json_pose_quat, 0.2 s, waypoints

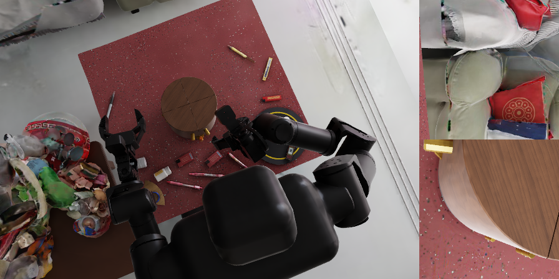R 294 -85 181, 42 11 -90, 25 -97 0, 94. L 476 222 272, 95 -17 -27, -17 -99 1, 94. Camera 138 42 1349, 12 -5 -99, -38 -92 0
{"right": {"position": [0.294, -0.085, 0.181], "rotation": [0.030, -0.968, -0.121, -0.218], "gripper": 0.094}, "left": {"position": [0.476, 0.222, 0.272], "rotation": [0.055, 0.795, -0.066, 0.601], "gripper": 0.094}}

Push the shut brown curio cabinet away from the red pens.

{"right": {"position": [0.290, -0.058, 0.179], "rotation": [0.010, -0.979, -0.083, -0.185]}}
